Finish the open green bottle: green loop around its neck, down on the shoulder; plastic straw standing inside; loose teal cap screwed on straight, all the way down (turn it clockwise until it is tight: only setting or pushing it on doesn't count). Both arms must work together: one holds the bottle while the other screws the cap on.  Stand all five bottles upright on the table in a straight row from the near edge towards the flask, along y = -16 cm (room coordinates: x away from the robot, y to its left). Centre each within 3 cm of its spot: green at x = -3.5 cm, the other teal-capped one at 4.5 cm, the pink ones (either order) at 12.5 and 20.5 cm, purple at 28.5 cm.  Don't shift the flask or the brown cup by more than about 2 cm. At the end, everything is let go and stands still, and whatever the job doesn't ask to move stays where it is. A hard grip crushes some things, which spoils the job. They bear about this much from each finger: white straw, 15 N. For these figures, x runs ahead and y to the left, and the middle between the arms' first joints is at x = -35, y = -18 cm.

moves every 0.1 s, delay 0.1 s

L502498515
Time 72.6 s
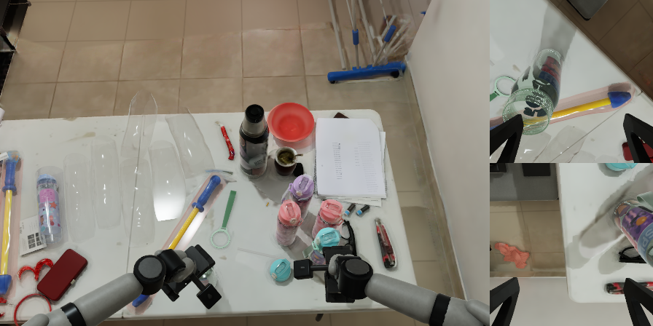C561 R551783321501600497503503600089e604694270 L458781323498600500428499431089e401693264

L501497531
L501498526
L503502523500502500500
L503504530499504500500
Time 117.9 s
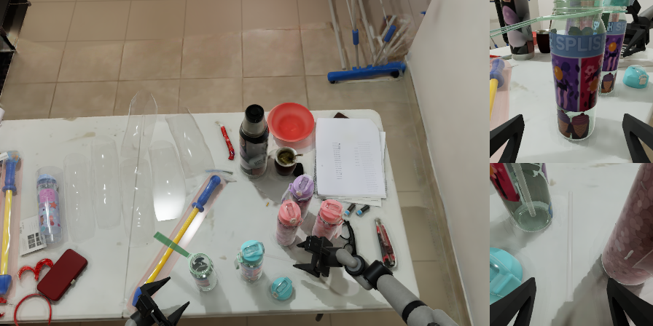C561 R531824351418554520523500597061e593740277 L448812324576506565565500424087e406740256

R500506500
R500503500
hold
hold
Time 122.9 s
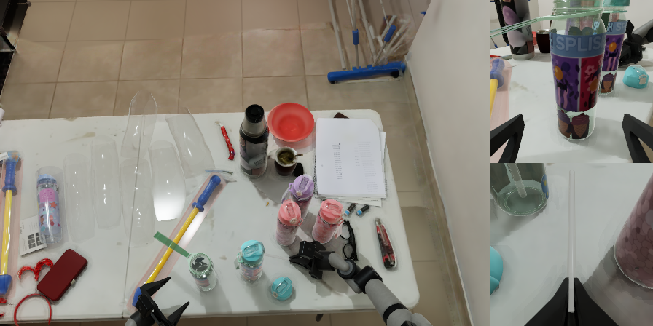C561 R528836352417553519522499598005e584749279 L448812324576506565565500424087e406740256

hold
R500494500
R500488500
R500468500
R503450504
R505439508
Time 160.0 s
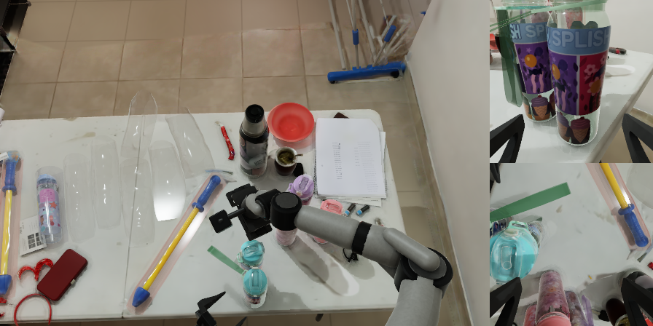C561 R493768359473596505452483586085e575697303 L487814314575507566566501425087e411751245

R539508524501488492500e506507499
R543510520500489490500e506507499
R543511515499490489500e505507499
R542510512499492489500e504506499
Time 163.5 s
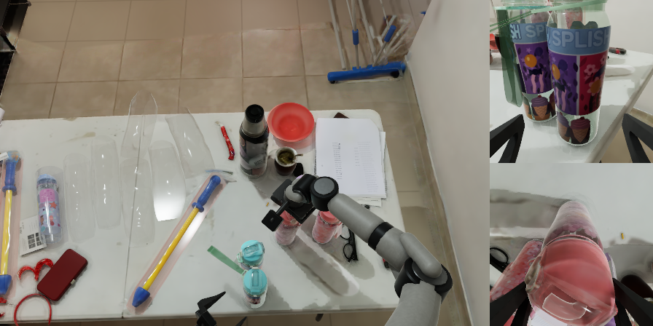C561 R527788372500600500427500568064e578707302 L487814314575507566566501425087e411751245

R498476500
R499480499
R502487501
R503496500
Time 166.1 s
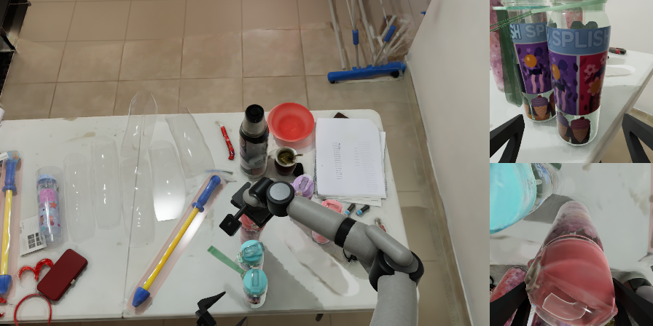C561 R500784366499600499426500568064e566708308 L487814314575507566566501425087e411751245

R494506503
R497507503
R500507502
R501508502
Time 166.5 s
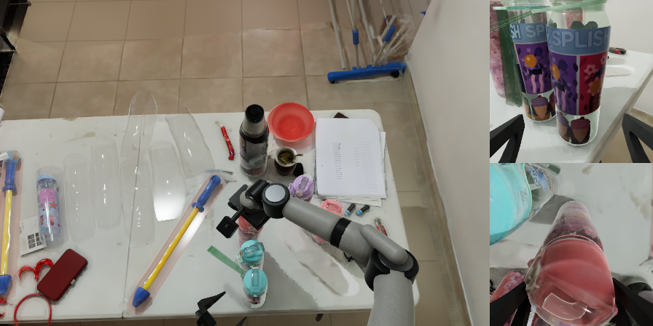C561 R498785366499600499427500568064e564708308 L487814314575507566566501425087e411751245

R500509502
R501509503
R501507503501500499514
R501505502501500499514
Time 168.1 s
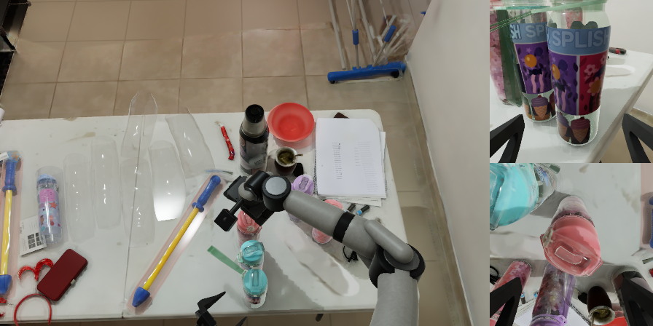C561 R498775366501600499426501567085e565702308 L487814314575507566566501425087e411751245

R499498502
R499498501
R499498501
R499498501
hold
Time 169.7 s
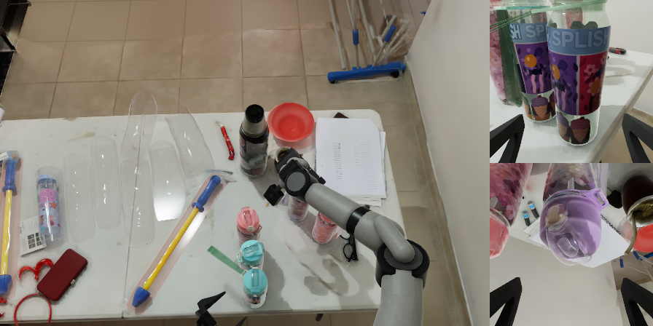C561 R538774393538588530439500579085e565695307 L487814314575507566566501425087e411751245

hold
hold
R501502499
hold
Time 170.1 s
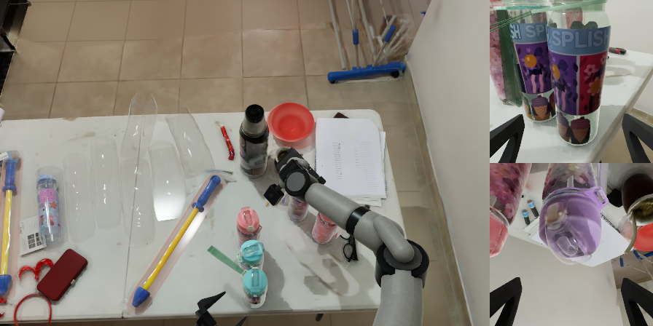C561 R538774393538587530438500579085e565695307 L487814314575507566566501425087e411751245

hold
hold
R497508497500493500500
R494515494500486500500
R493523493500487501500
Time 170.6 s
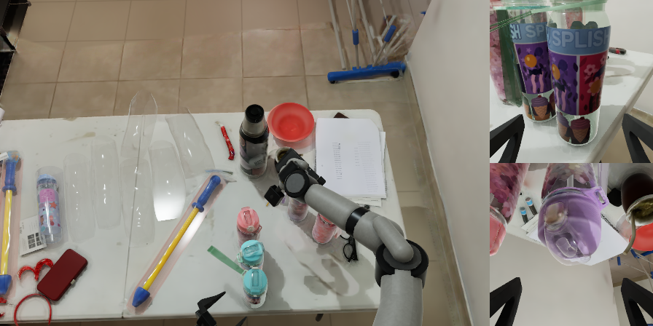C561 R537775393537587533434500575085e565696307 L487814314575507566566501425087e411751245

R498526495500493501500
R499527497499497500500
R498524498
R498519499
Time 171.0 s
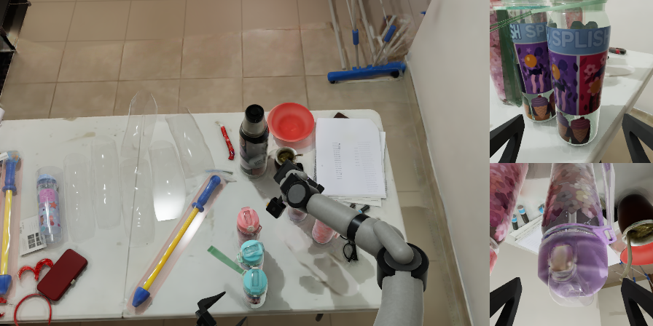C561 R537786391535587536428500569085e566700307 L487814314575507566566501425087e411751245

R496510499500498501492
R498504500500499501492
R500501501500500501485
R500501500500500501485
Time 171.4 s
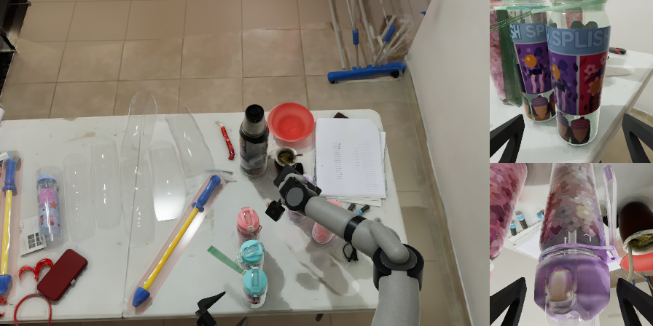C561 R536788391534587536427500569072e565702307 L487814314575507566566501425087e411751245

R499501500500499501485
R499501500500499501485
R498501499500499501492
R498501499500499500492
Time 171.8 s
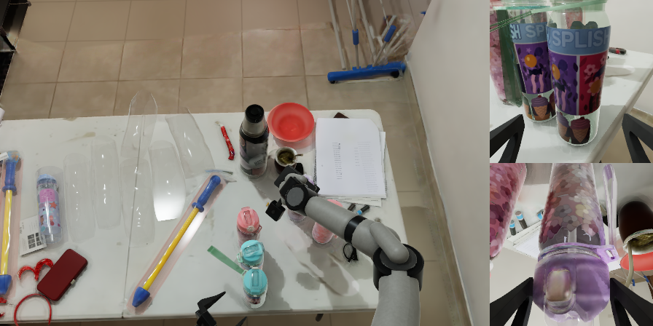C561 R536788391534587536427500568063e566701307 L487814314575507566566501425087e411751245

R499489500500500500492
R499476500
R500480500
R502487501
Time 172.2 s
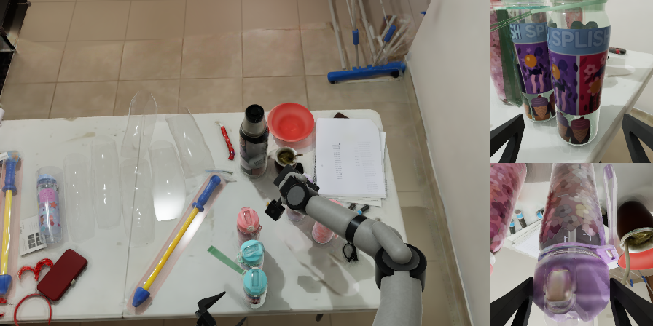C561 R535785391533587537426499568063e566700307 L487814314575507566566501425087e411751245

R503497499
R503499498
R502499497
R502499498
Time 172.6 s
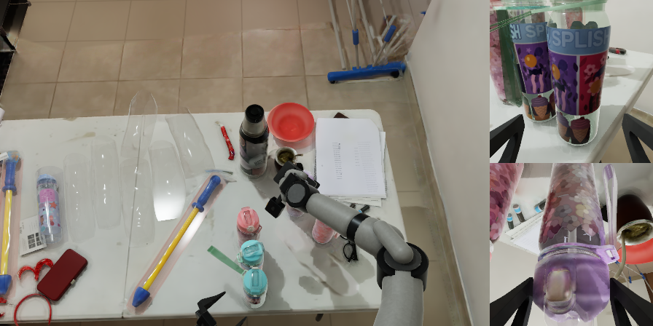C561 R536783392533587537426499568063e566699306 L487814314575507566566501425087e411751245

R501499498
hold
hold
hold
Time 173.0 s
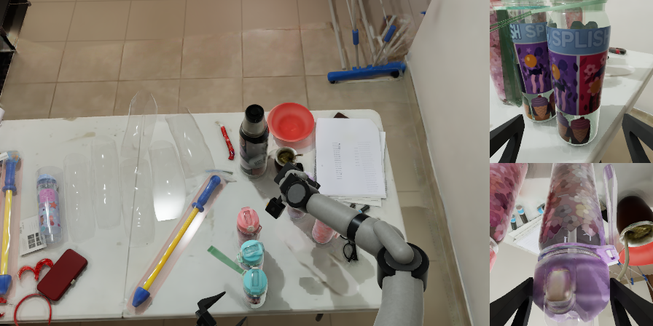C561 R536783391534587536427500568063e567698306 L487814314575507566566501425087e411751245

hold
hold
hold
R491500510500498501490
R482499520500496501490
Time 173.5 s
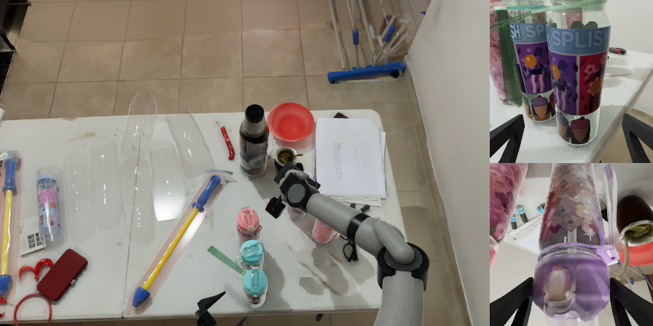C561 R535783392533587536426500567063e565699307 L487814314575507566566501425087e411751245

R475500525501494501490
R470502522501491500490
R467504519500489500490
R468503517500490500490
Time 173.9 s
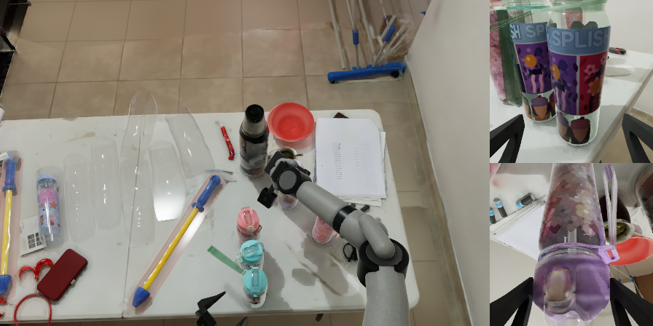C561 R526782401530587539420501560063e555701310 L487814314575507566566501425087e411751245

R466502516501490501490
R464502514501489501490
R463504510500490501490
R463503507500492501490
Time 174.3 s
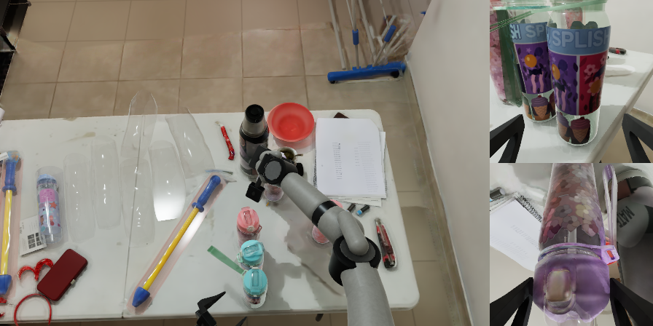C561 R516781407525587543414500551063e545703312 L487814314575507566566501425087e411751245

R465504504500493501490
R468506502500494501490
R476509500500497500490
R481512498
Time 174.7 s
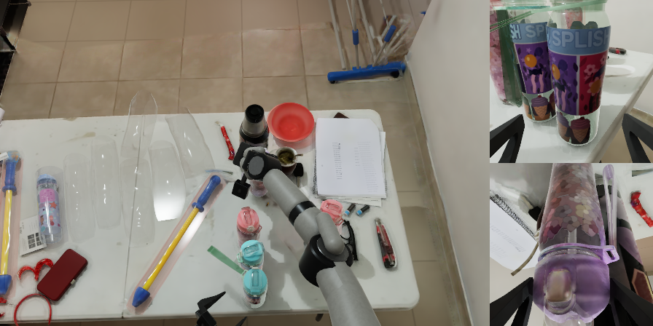C561 R504781410521586545410499544063e533705313 L487814314575507566566501425087e411751245

R485513496
R489513496
R492511497
R493508498
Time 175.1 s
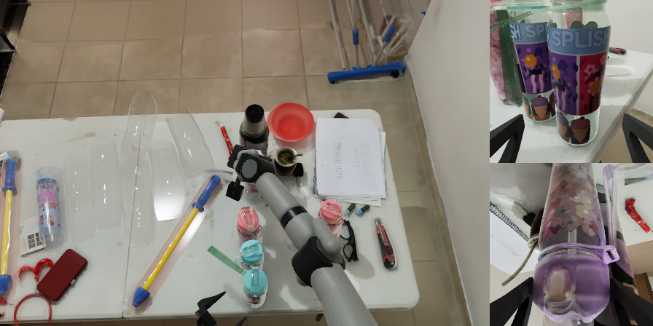C561 R501785409522587545411499545063e530709313 L487814314575507566566501425087e411751245

R495507498
R497506498
R496506498
R496507498
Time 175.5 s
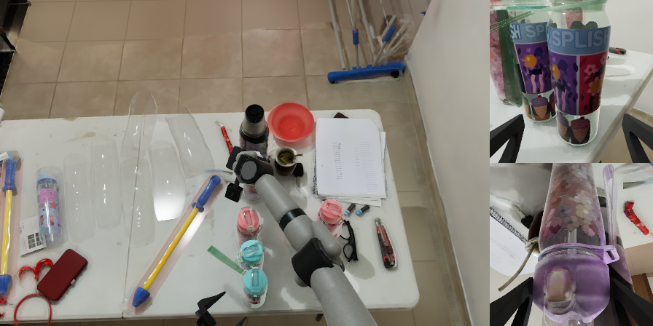C561 R501786409522587545411499545063e530712313 L487814314575507566566501425087e411751245

R496505498500499500515
R496503498500499500515
R496502499500499500511
R497502499
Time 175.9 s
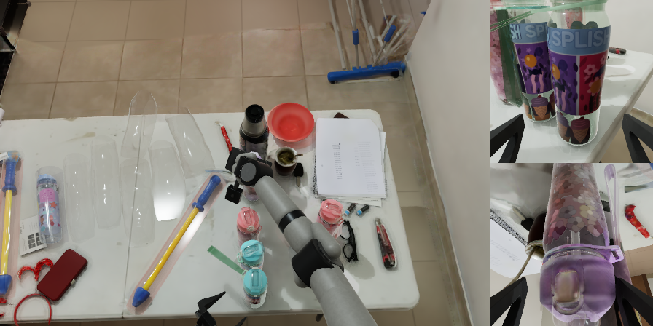C561 R500788409522587545410500544076e530713313 L487814314575507566566501425087e411751245

R496501499
R497503498
R498502499
R499486499
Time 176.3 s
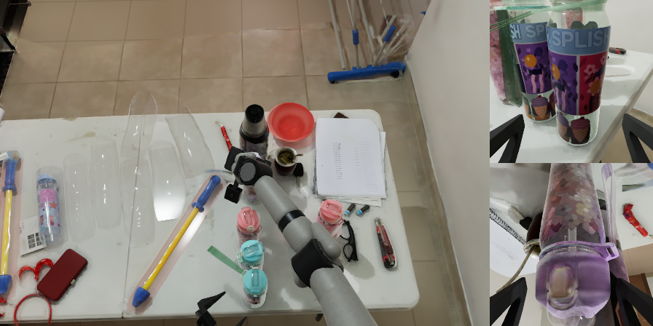C561 R500787409521587545410499544076e530711313 L487814314575507566566501425087e411751245

R500470499
R502458505501501500510
R507458509502502500510
R511479504501502499505
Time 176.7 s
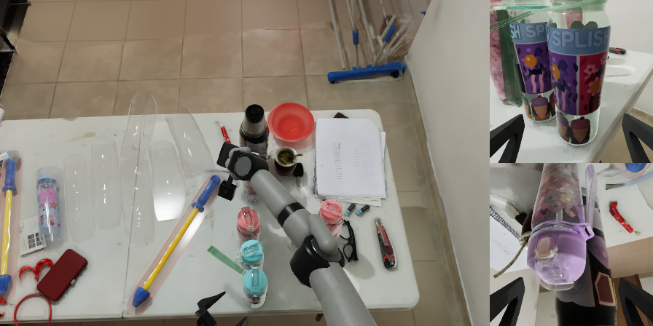C561 R496775409519587545409498542085e530704312 L487814314575507566566501425087e411751245

R508495501
R504499501
R502499501
R502499501
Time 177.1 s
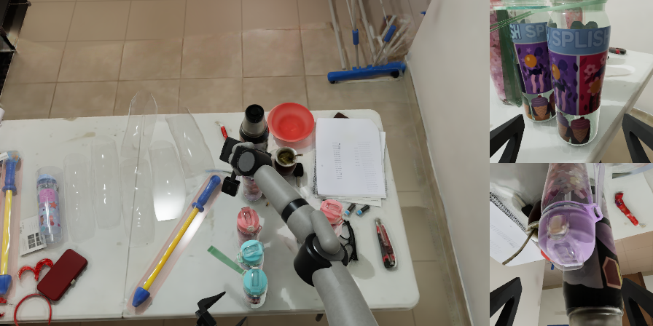C561 R498774409521587545410499543085e531702312 L487814314575507566566501425087e411751245

R502499501
hold
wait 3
R504500500e502500501
R513500501498502501500e510501502
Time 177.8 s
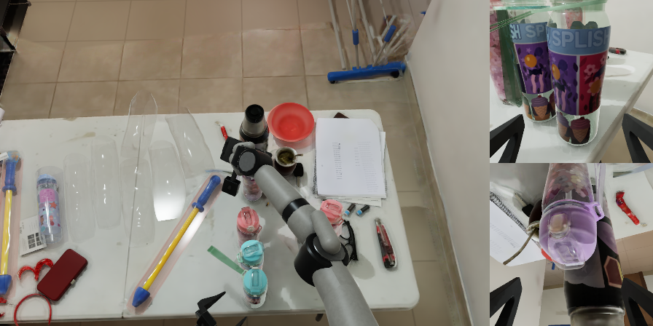C561 R499774409521587545410499543085e532702312 L487814314575507566566501425087e411751245

R528501501496504503500e522501503
R543502499495506504500e535501502
R556505493493507504500e545500500
R563503489492508505500e551498497
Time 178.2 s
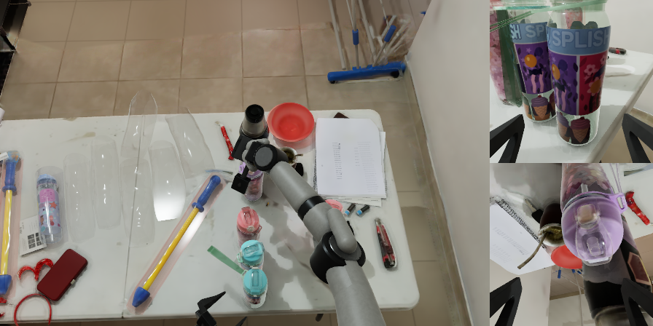C561 R508775408517591538413496549085e541702313 L487814314575507566566501425087e411751245

R566501482490508505500e555495493
R566500474489508506500e556493488
R562501466488507506500e555490483
R558500460488507507500e552489479
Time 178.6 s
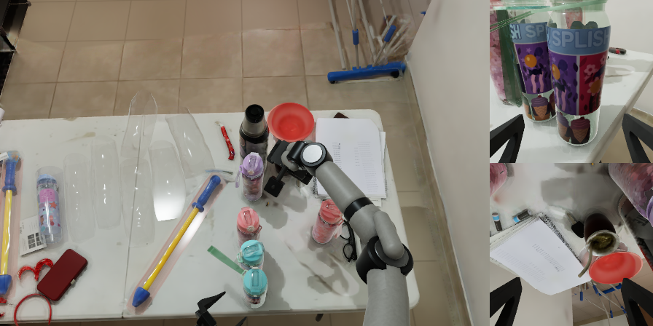C561 R532776399512597523419496559085e562701309 L487814314575507566566501425087e411751245

R552498458488507507500e548488476
R543496458489506506500e541488476
R534496463491505505500e532489477
R524497470493504504500e523491482
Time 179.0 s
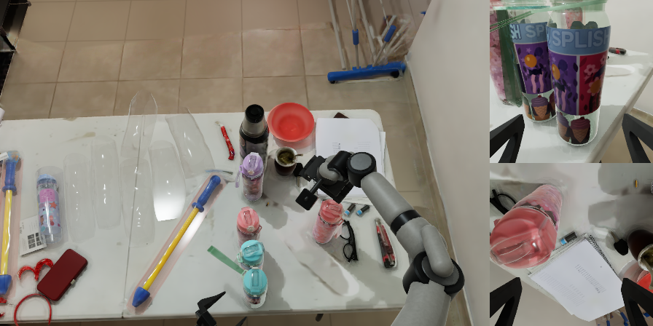C561 R550775382503600505425498567085e580697301 L487814314575507566566501425087e411751245

R515497482496502503500e513494489
R505498493e505497495
R499498498
R496499499
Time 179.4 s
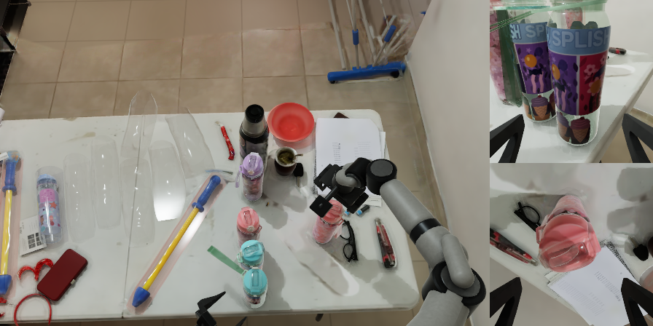C561 R556775375500600500428500569085e585695296 L487814314575507566566501425087e411751245

R498499500
hold
hold
R499508498
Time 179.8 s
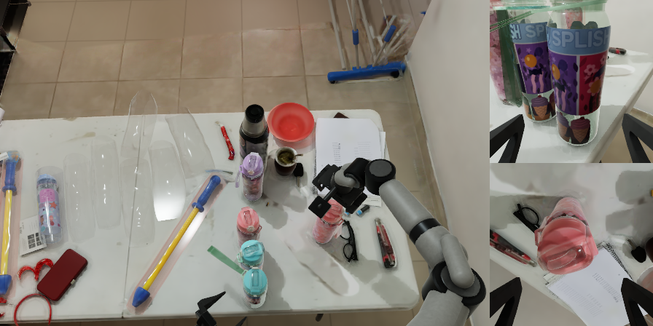C561 R555775375499600500428499569085e585695296 L487814314575507566566501425087e411751245

R498516496500499499500
R498524497
R497527499
R497528500
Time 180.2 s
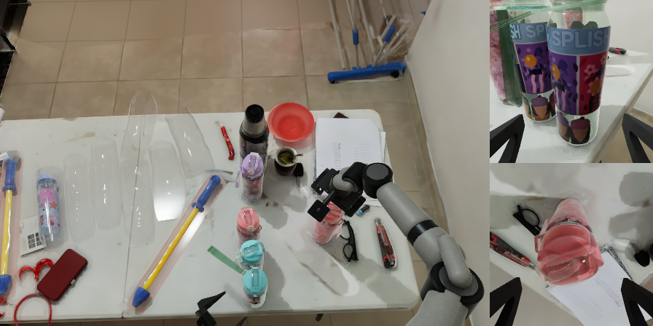C561 R555779374500600500427500568085e585696297 L487814314575507566566501425087e411751245

R501525501
R503519501
R501511501500501500492
R501505502501500500492
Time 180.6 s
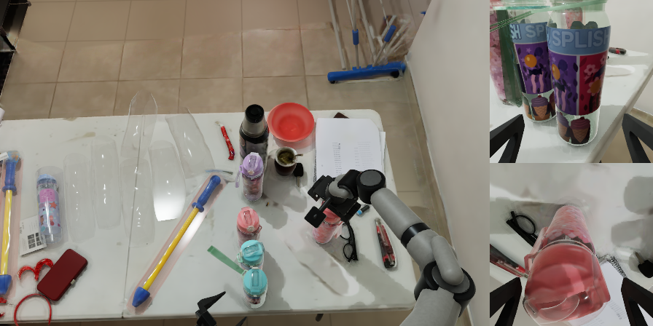C561 R554787373500600499426500568084e584700298 L487814314575507566566501425087e411751245

R502502502501500500485
R502502502501500500485
R502502502501501500485
R502502502500500500485
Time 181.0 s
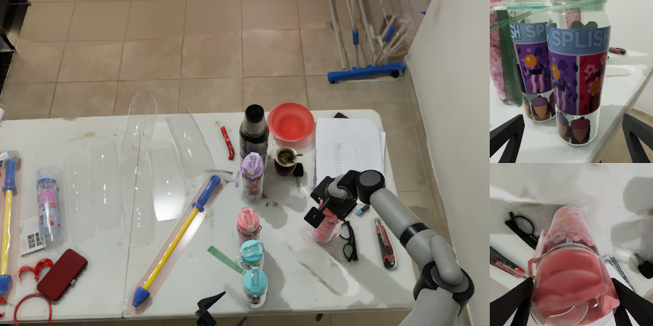C561 R554788373500600499426500568064e584701298 L487814314575507566566501425087e411751245

R502502501500500500492
R502503500500500500492
R500489500500500500492
R500477500
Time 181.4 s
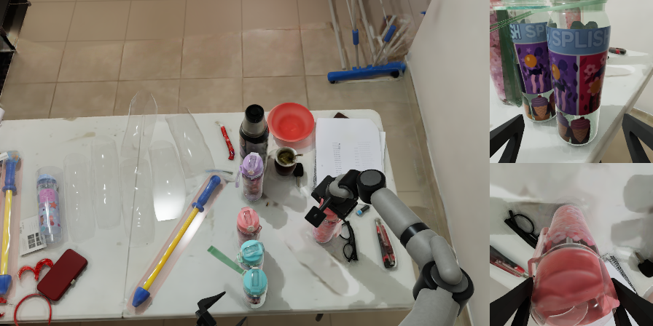C561 R554788374500600500426500568064e584700298 L487814314575507566566501425087e411751245

R499481500
R499487502
R498494500
R498496499
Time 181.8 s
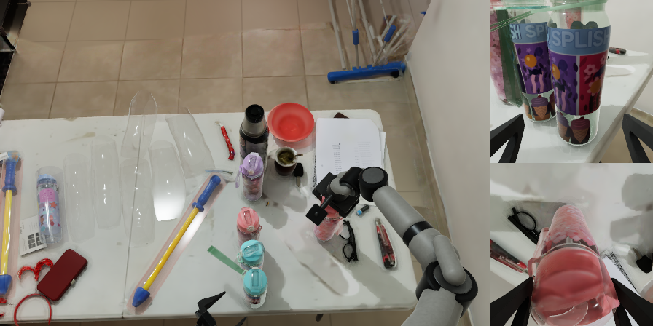C561 R555784374500600500426500568064e584699297 L487814314575507566566501425087e411751245

R498496499
R499497500
R499497501
R500497501
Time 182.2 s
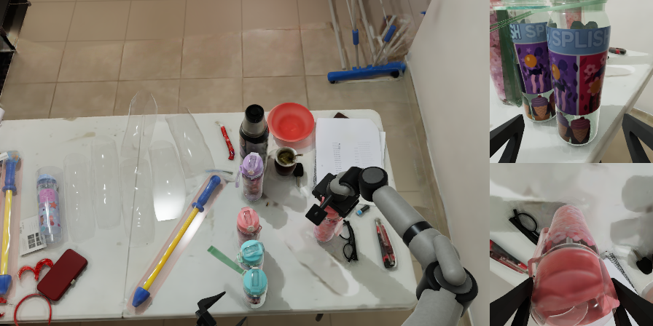C561 R554784374500600499426501568064e584698297 L487814314575507566566501425087e411751245

hold
hold
hold
hold
